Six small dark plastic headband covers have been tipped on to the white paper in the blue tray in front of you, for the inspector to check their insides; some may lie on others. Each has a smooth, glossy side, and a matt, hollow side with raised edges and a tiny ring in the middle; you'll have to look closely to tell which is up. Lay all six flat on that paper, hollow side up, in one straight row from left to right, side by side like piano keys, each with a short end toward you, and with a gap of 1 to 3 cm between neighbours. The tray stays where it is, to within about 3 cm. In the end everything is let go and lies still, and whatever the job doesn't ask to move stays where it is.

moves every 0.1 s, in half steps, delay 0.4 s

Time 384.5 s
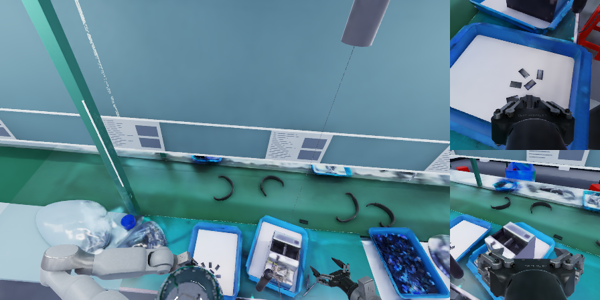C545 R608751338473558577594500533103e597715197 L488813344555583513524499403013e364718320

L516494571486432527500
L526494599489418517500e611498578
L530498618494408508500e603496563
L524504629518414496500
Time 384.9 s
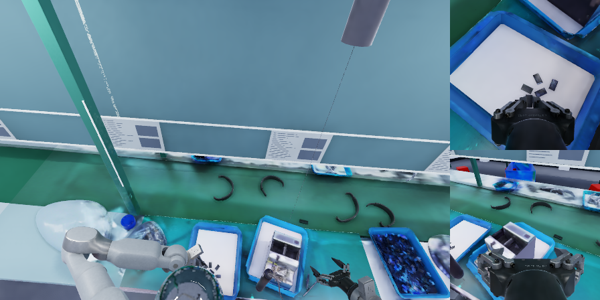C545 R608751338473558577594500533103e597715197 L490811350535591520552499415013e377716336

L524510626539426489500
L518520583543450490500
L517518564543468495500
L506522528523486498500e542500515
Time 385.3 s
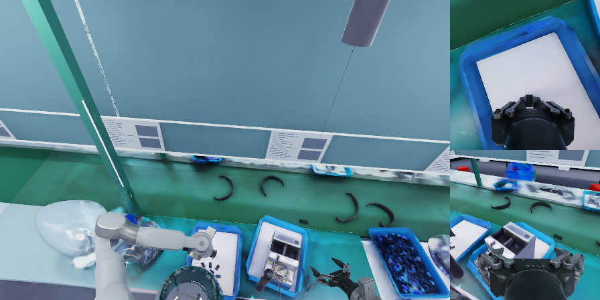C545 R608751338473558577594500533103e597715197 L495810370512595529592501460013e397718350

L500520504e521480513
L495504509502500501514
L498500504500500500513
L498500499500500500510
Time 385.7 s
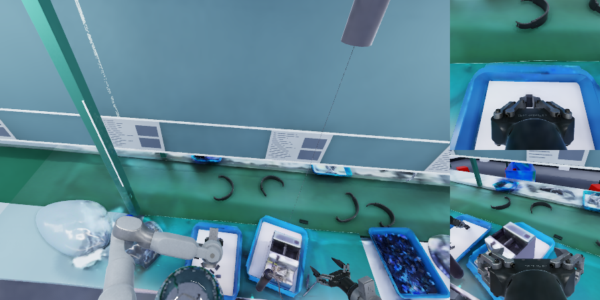C545 R608751338473558577594500533103e597715197 L500814387504582558600501493013e408726352

Le507484508
Le507484508
hold
hold
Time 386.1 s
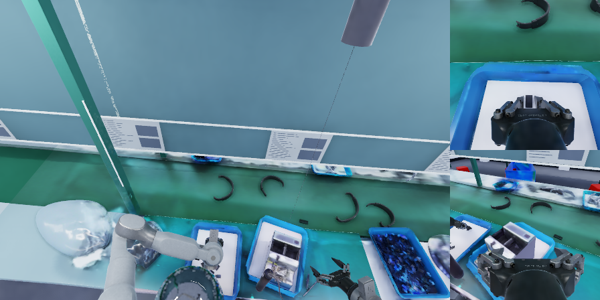C545 R608751338473558577594500533103e597715197 L500815388504581559600501493023e410725354

hold
L497484496
L498466495
L498468472488510501500
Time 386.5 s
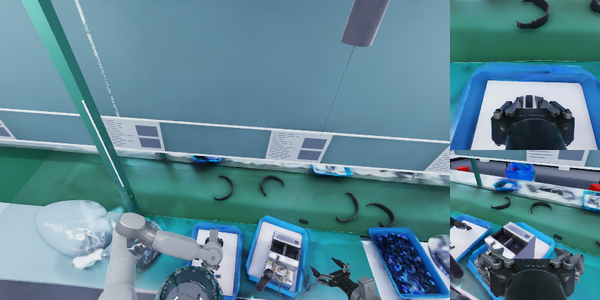C545 R608751338473558577594500533103e597715197 L499815388504581559600500493026e410723354

L497482449477520502500e472454502
L491492426475514501500e479460503
L488494413479508503500
L487502402486492502500
L486502403493476501500
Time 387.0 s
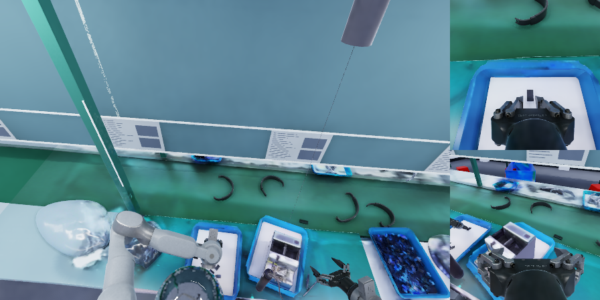C545 R608751338473558577594500533103e597715197 L498812383505585552599502488026e408720354

L495504412501472498500e553504515
L498504434505470498500e566492520
L497500470504484500500
L503498495
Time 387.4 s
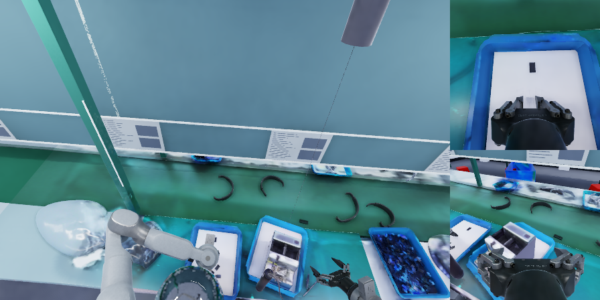C545 R608751338473558577594500533103e597715197 L494813365502591541600502490026e407716355

L501496507
L501496507
L501496507
L501496507
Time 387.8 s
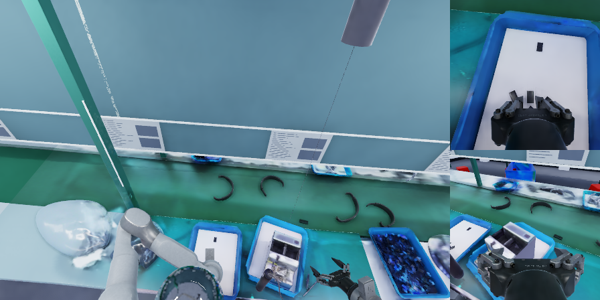C545 R608751338473558577594500533103e597715197 L494814353496591541600501506026e416717357

L500498504
hold
hold
hold
hold
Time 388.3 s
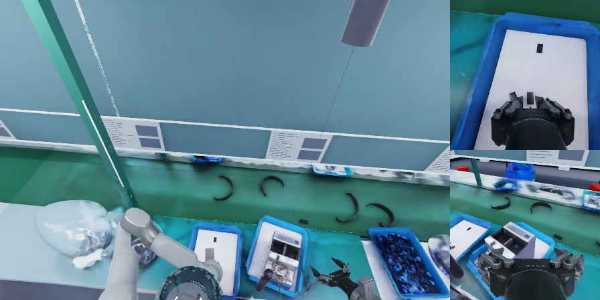C545 R608751338473558577594500533103e597715197 L494813353496591542600501506026e416717357

L503510499
L504520500501504498500
L503520499e514484507
L498512499e518474509
L496508498499500502483
L495506497499500502483
L493506496498498504489
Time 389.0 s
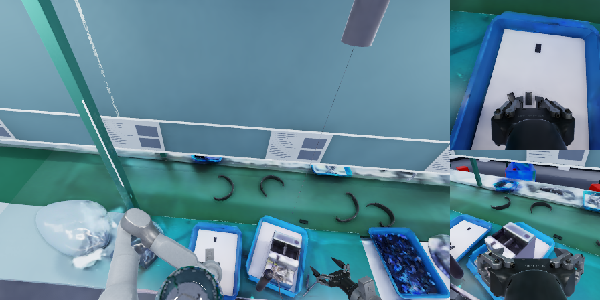C545 R608751338473558577594500533103e597715197 L494815354498590543600500505026e416717357

L493506496e510490503
L493506496e507490504
L493506496
L493506496499500502505
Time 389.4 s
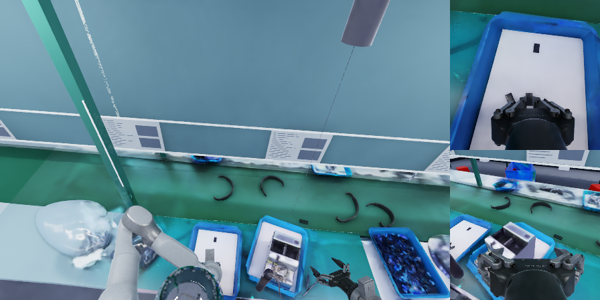C545 R608751338473558577594500533103e597715197 L495815354499590543600499504013e418714358

L493506496
L493504496
L493506496
L495486497
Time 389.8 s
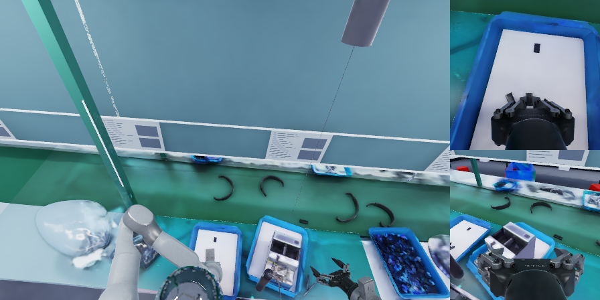C545 R608751338473558577594500533103e597715197 L495815354499590543600499504013e419713359

L496464500
L515466528500502500500
L527482552501506498500e504464504
L534494580501506498500e507466504
L538498598503508499500
L542504604503508499500
L542506602503508499500
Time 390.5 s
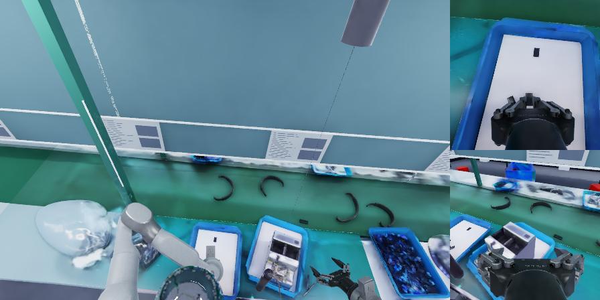C545 R608751338473558577594500533103e597715197 L496811357498591542600501503013e418709359

L536508588503506499500
L530510573
L518512540e505526498
L508514515e497530496
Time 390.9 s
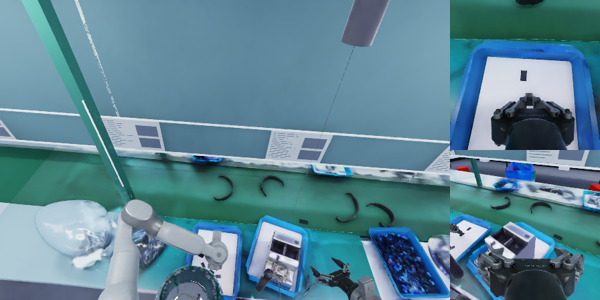C545 R608751338473558577594500533103e597715197 L503812375501590543600501496013e420706360

L503510499498502499514
L504500500500502500513
L503500499500500500510
hold
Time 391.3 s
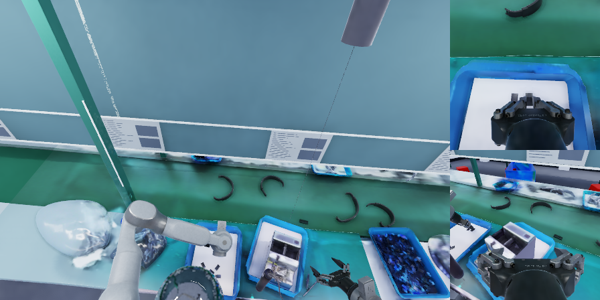C545 R608751338473558577594500533103e597715197 L507815386502590544600501494013e422708360

hold
hold
hold
L502482496
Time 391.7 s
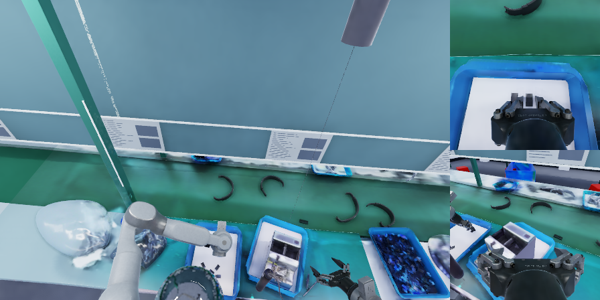C545 R608751338473558577594500533103e597715197 L507815387502590543600501493025e422709360

L500464496
L490464484501524498514
L480478469503546499513
L461492444504562500509
L459494430506574496500e388472464
L451498424510568494500e379482450
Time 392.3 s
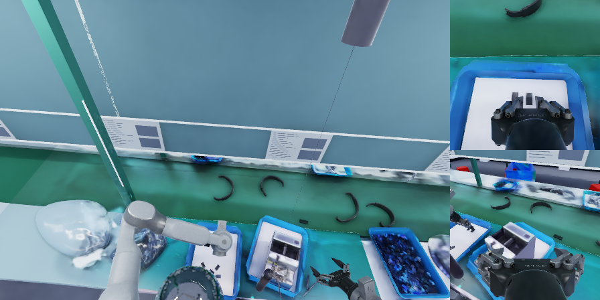C545 R608751338473558577594500533103e597715197 L508811386504590543599500490028e419707359

L452502422511562492500
L456504419513554487500
L453506429515544483500
L457512426513536479500
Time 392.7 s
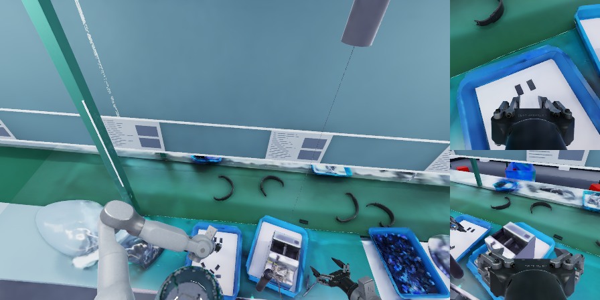C545 R608751338473558577594500533103e597715197 L500809376526587542584501446038e400701353

L458510436514528476500e408520411
L462516447512518477500e427526423
L468520457507510481500
L483510480505504491500
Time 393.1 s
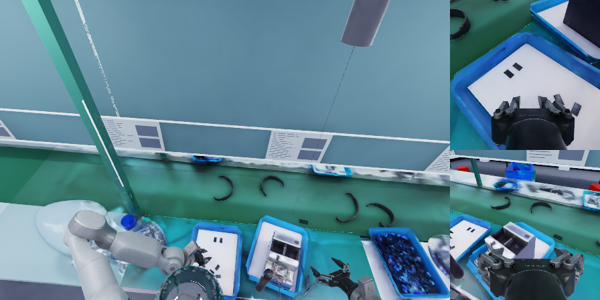C545 R608751338473558577594500533103e597715197 L492810362551578537558501419038e379699340

L491506495
L503496504
L501496503
L501496503
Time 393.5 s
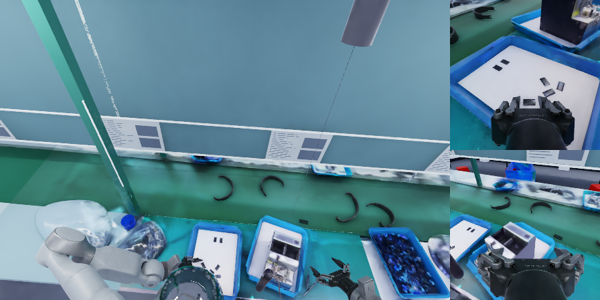C545 R608751338473558577594500533103e597715197 L486813352566566536547500412038e366702327

L501496503
L502498501
L504510502503502495500
L504520502505502491500
L495524502
L494518499
L498508499499500502482
L496506498499500502482
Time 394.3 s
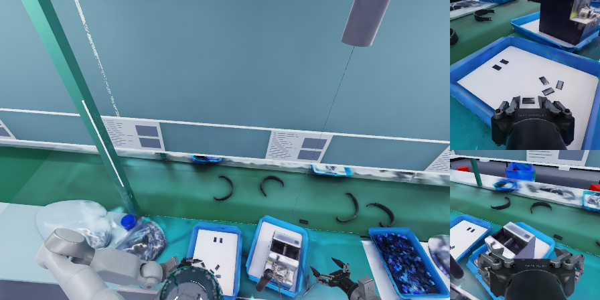C545 R608751338473558577594500533103e597715197 L486813352569563536547500411038e366703327

L494506499499498502487
L495506502499498502495
L496506500499500502495
L496506500499500502495
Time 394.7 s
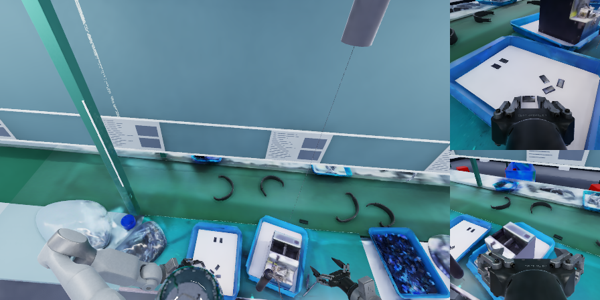C545 R608751338473558577594500533103e597715197 L486815352570562536546500411030e367705328

L493506501499500502505
L496504500
L496504500
L496504500
L497484501
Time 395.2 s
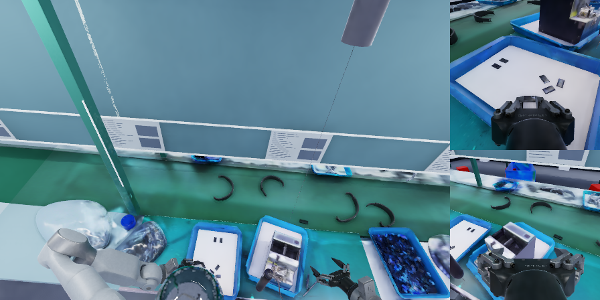C545 R608751338473558577594500533103e597715197 L486815352570562537546500411026e367705328

L498464504
L515458510511526501500
L529466514522554505500
L528480537539572506500
L534484544549584505500e535482542
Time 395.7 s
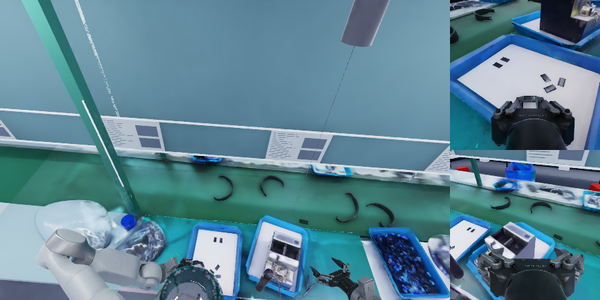C545 R608751338473558577594500533103e597715197 L485815353568563536547501412026e366704327

L529492548556584504500e540494545
L531490554563580500500
L533496546565578495500
L535496547569576492500
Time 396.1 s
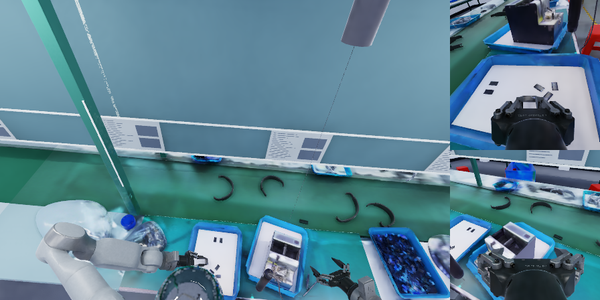C545 R608751338473558577594500533103e597715197 L491808355579560516505520402026e369697330

L531502545571570489500e537530530
L534500544573566483500e529540522
L531502540577562481500
L534502540578560479500
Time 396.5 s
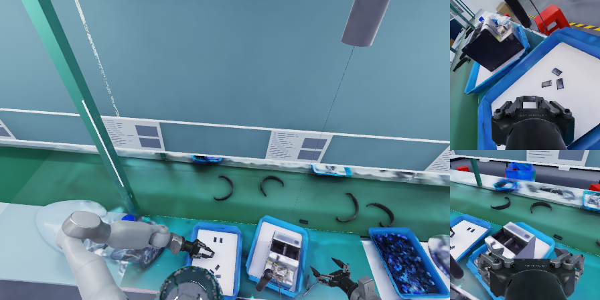C545 R608751338473558577594500533103e597715197 L498806363582556494453561436026e379697340

L533504537581556478500
L531508536583552477500
L530508533585548478500
L528510532587544479500
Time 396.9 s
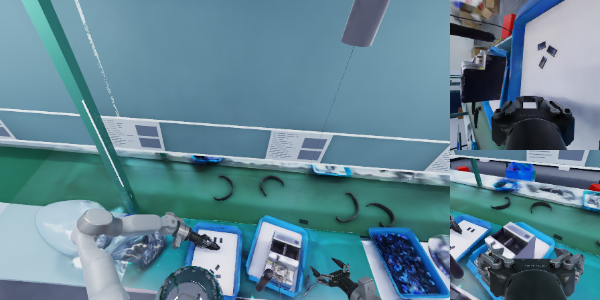C545 R608751338473558577594500533103e597715197 L505807371583553483447585507026e386703346

L528512530588542482500e519526507
L527520527591538483500e519526507
L526518524579530486500
L520520517563524491500
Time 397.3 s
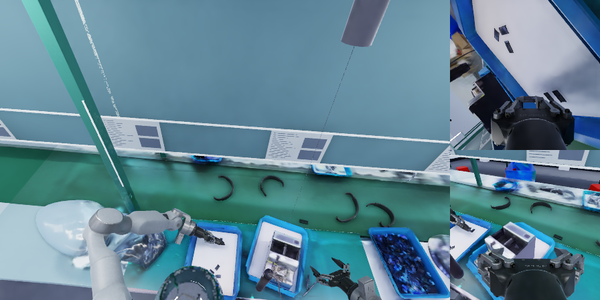C545 R608751338473558577594500533103e597715197 L512808378585550484476564573026e392708349

L508520511533512497500
L502518501507502499500
L498514499e495518493
L499510497e493518492
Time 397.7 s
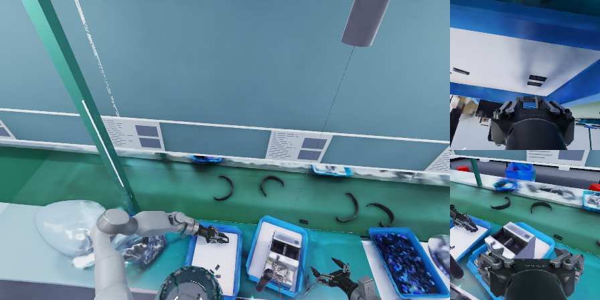C545 R608751338473558577594500533103e597715197 L517811384588547492504509600026e396712351

L501502503500500500514
L501500503502500501514
L502500501502500501510
hold
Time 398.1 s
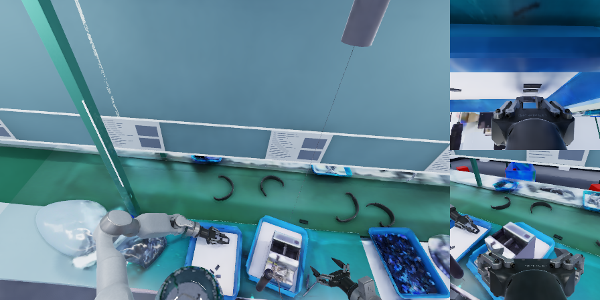C545 R608751338473558577594500533103e597715197 L518814384588547493507500600026e398715351

hold
hold
hold
hold
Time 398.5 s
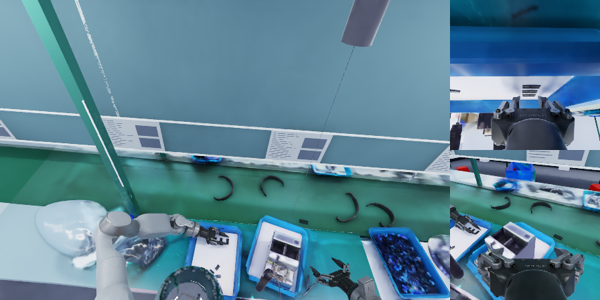C545 R608751338473558577594500533103e597715197 L518815384588547494507500600038e397715351

hold
L498482499
L497464496
L494464490479482510500
L493476479456464520500
L494480459437448522500
L493480452427438524500
L490484444422436521500
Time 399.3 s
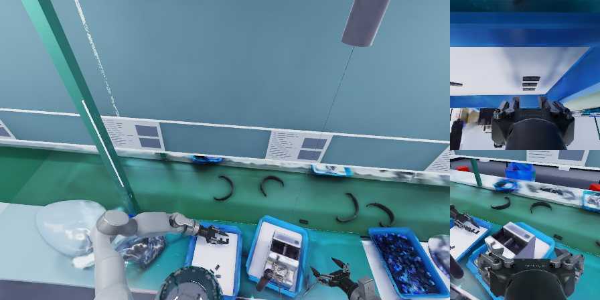C545 R608751338473558577594500533103e597715197 L517811385587549495504502600038e395712350

L494482445424434518500e469508477
L489490447423434515500e471520477
L490492445421432509500
L486498448420434507500
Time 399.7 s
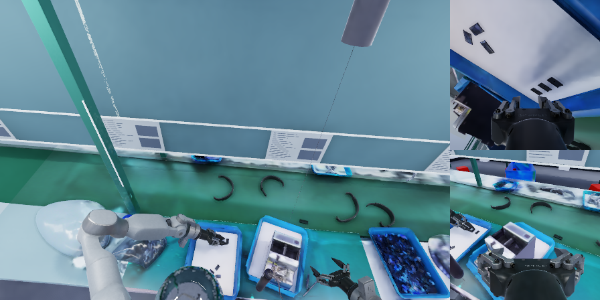C545 R608751338473558577594500533103e597715197 L513808380577564504459544580038e387706346

L484502447419436506500
L480508452416440507500
L481510450412446505500
L475520456406458509500e506540496
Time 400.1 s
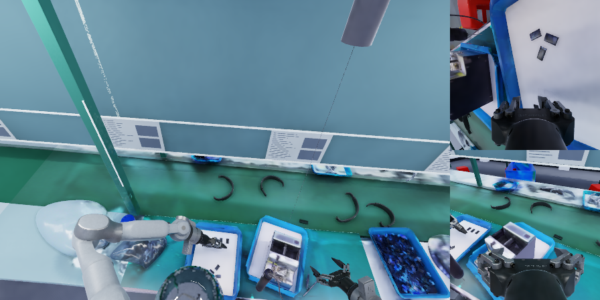C545 R608751338473558577594500533103e597715197 L511806369569573501428568514038e382709343

L472526457400468512500e521550506
L480530474417480514500
L481534484434492516500
L490524497465496511500
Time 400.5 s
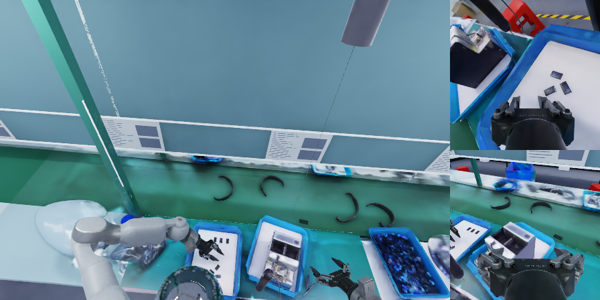C545 R608751338473558577594500533103e597715197 L507807356568571480433548443038e382712341

L493518510493496505500
L496504504
hold
hold
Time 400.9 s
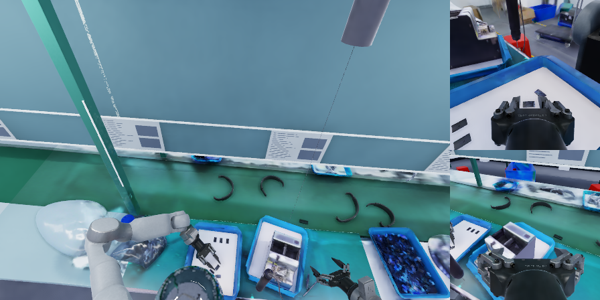C545 R608751338473558577594500533103e597715197 L504811349566557451438503421038e389720345

hold
L498516499
L498526499499502502500
L499524497
L500512500
L497510501500500500482
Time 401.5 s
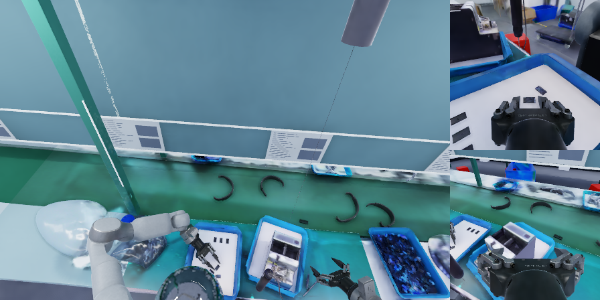C545 R608751338473558577594500533103e597715197 L503813349565557450439501421038e390721345

L496508500499500502482
L497508501501500503487
L496508503501498503495
L496508503501498503495
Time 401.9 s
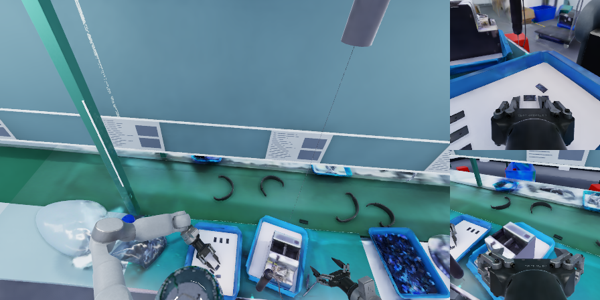C545 R608751338473558577594500533103e597715197 L503815349565557449438501421036e392722346

L496508503501500503495
L496508503501500503505
L496508503
L496508503
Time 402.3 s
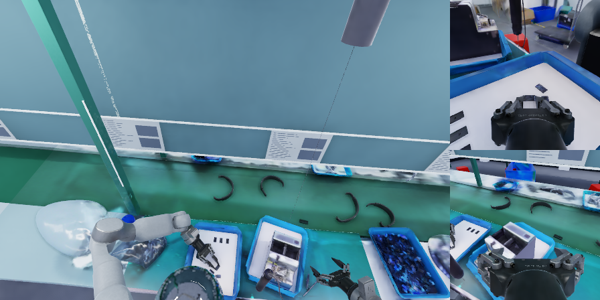C545 R608751338473558577594500533103e597715197 L504815349565557449438500421026e391722346

L495508502
L496488503
L497468505
L509462518526508488500
L522468527551516474500
L529474531572526469500
L534478535584536466500
L538476535586544467500e480512481
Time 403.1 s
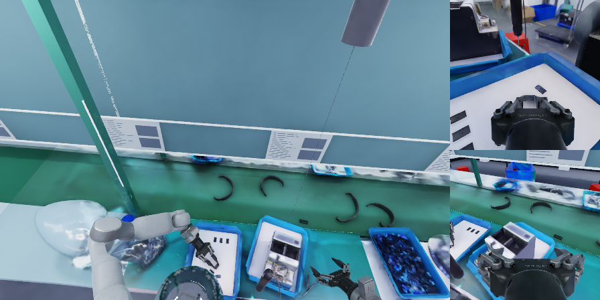C545 R608751338473558577594500533103e597715197 L503812351565559451438504422026e390720345

L537482537586548472500e487524482
L537488537584550475500
L536492536583552477500
L534498535582556479500
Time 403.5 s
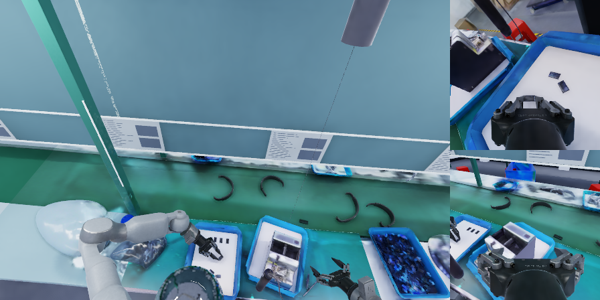C545 R608751338473558577594500533103e597715197 L508809360570566472430555454026e384717342

L534502535581558481500
L533506541584560480500
L530512542586562481500e528496521
L526520538586562481500e533496523
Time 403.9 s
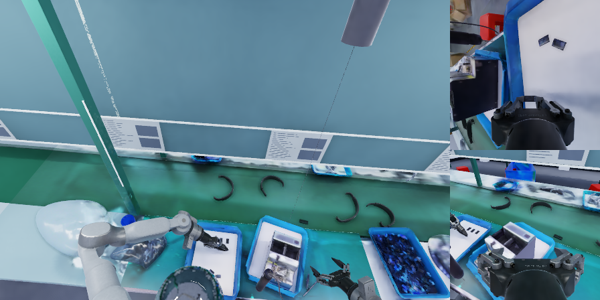C545 R608751338473558577594500533103e597715197 L515807369574566487437574524026e383721341

L524520541584558480500
L517526538569546483500
L514530530555538485500
L505528516529520492500
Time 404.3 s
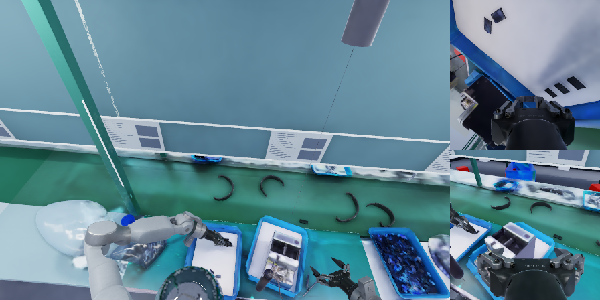C545 R608751338473558577594500533103e597715197 L522808377579560493473545585026e388723343

L497526510506504501500
L498512504
L503506499
L501506498500500500514
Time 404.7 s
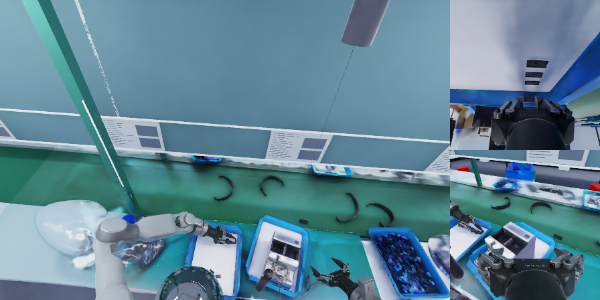C545 R608751338473558577594500533103e597715197 L526812383585553493507502600026e394725347

L501504498500500500514
L501502498500500500511
hold
hold
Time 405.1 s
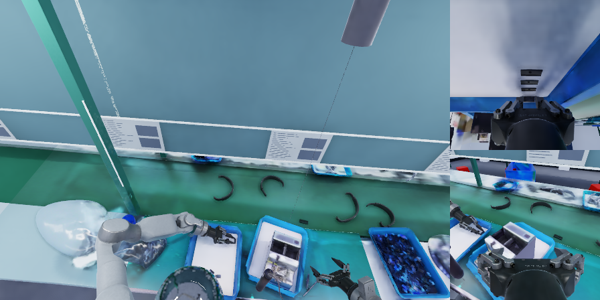C545 R608751338473558577594500533103e597715197 L526814384584553494507500600027e396726347

hold
hold
L499482497
L497464496
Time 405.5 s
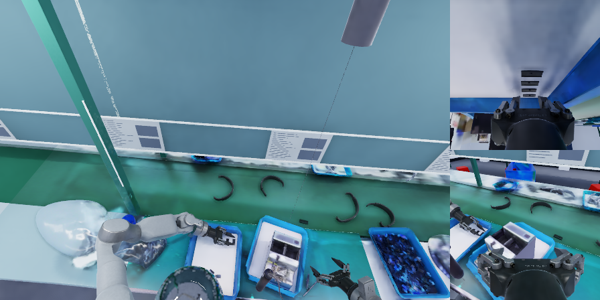C545 R608751338473558577594500533103e597715197 L526815384584553494507501600039e396726347

L488462487477484506487
L483472476453468512487
L476478459434456516491
L472478452422448517500
L469482446418444517500
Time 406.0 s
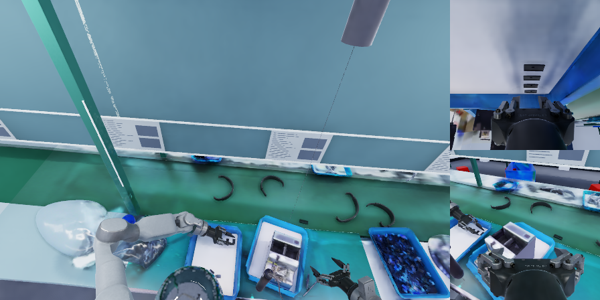C545 R608751338473558577594500533103e597715197 L525812383584554494505504600037e393724346

L470488444418444517500
L468490444418446517500
L466492447416446516500
L464496448415448517500
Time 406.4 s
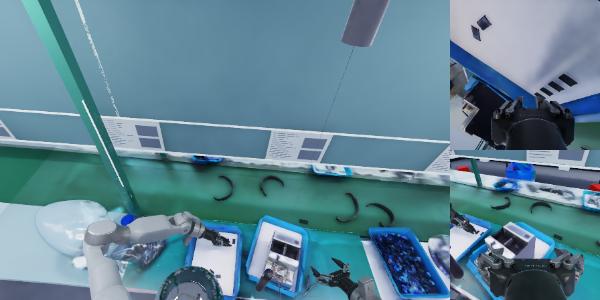C545 R608751338473558577594500533103e597715197 L519809377579561494473544585027e387722343

L460500446414448519500e485478495
L458504445412450523500e489478499
L456512446409452526500
L456516451409458530500
